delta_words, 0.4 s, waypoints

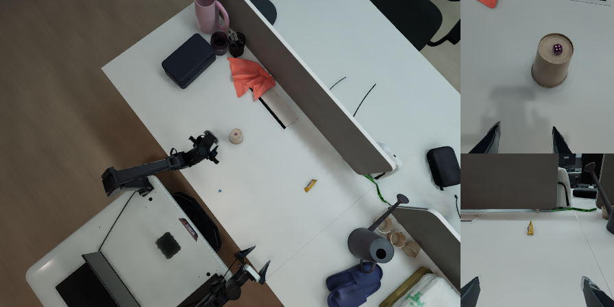R 135 1227 -267, 71 4 70, 70 4 -71, 88. L -78 1224 228, 51 69 51, 73 -2 -69, 42. Camera 1383, 0 99 15, 100 0 0

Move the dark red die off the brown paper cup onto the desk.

L right 95 down 12 away 39 tipnear 19 ccw 8 tipleft 18 close 21
